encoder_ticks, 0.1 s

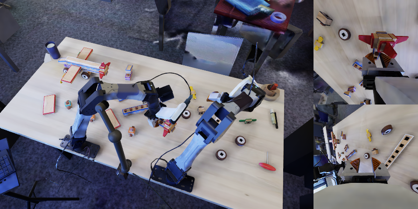R joints -33 121 106 -86 -48 -36, 383 -333 149, 30 68 -67, 10 -72 -68, 51. L joints -51 116 91 -56 7 57, 246 -95 58, 1 -19 -98, -94 33 -7, 31. Camera -246 -248 1037, 51 17 -85, 32 -95 0
1674,3420,3252,1072,1505,1634,51,1468,3367,3085,1410,2123,2700,31

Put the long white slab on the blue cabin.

1655,3493,3311,1055,1503,1578,51,1428,3413,3146,1293,2037,2720,0
